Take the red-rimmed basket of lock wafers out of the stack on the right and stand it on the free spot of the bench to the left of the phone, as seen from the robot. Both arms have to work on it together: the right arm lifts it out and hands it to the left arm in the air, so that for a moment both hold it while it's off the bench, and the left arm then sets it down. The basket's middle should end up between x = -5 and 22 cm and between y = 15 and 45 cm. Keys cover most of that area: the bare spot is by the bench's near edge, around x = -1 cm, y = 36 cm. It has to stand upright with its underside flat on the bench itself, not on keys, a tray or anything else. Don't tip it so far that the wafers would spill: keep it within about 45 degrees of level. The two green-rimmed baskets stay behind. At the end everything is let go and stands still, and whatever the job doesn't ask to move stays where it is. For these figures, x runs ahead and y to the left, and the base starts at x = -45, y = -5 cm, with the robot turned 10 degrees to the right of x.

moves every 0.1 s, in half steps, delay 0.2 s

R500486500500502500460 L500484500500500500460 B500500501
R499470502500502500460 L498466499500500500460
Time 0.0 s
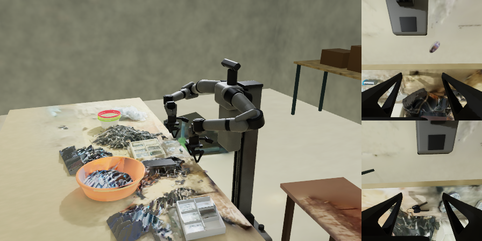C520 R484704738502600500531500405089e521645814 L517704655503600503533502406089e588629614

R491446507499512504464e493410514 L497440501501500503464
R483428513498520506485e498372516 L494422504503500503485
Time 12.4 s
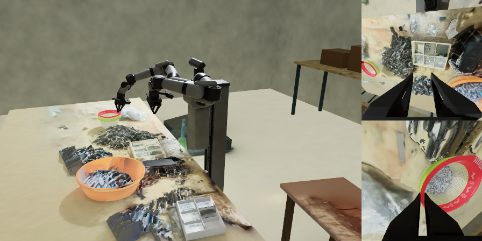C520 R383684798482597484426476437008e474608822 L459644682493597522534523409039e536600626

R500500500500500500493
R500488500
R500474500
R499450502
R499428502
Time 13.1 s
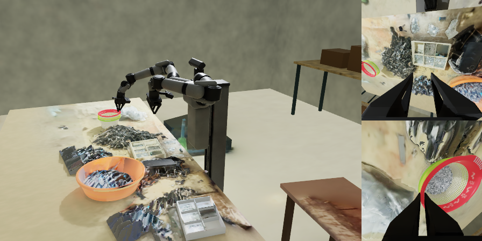C520 R384680798483597484426477437008e475606822 L459644682493597522534523409039e536600626

R495406502
R494420506
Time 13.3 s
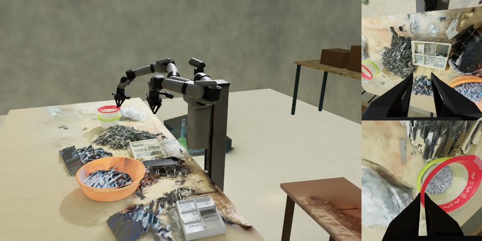C520 R384672797484597484426477437008e476602822 L459644682493597522534523409039e536600626

R496444505
R497458501
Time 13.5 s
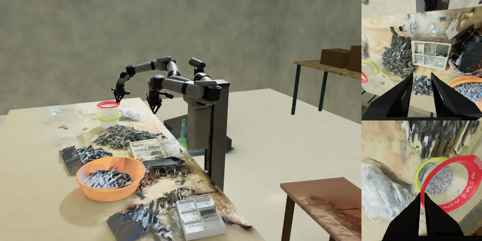C520 R384665797483597484426477437008e477600821 L459644682493597522534523409039e536600626

R499472502
R497480503
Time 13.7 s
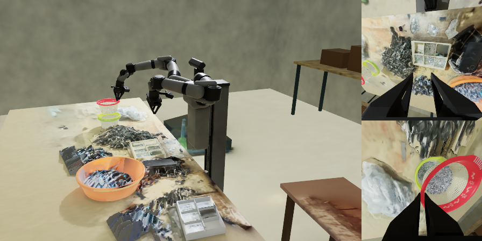C520 R384661798483597484426477437008e478599821 L459644682493597522534523409039e536600626

R497484501
R497484501
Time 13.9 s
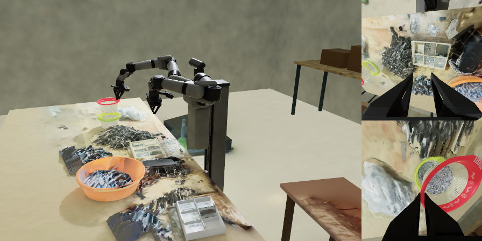C520 R384660798483597484426477437008e478598821 L459644682493597522534523409039e536600626

R497486501
R497486501
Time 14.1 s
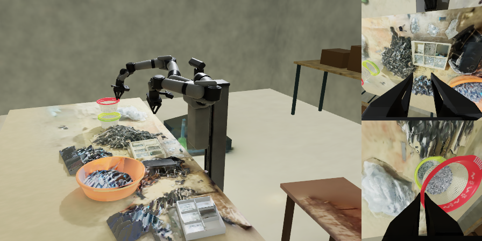C520 R383660798483597484426477437008e478598821 L459644682493597522534523409039e536600626

R497486501
R499490502
R499496502
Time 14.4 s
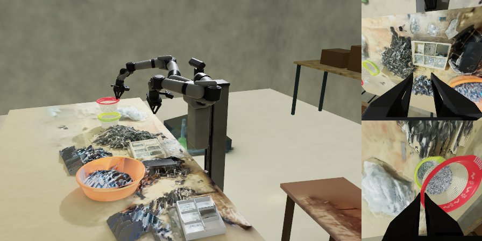C520 R383659798483597484426476437008e478598821 L459644682493597522534523409039e536600626

hold
hold
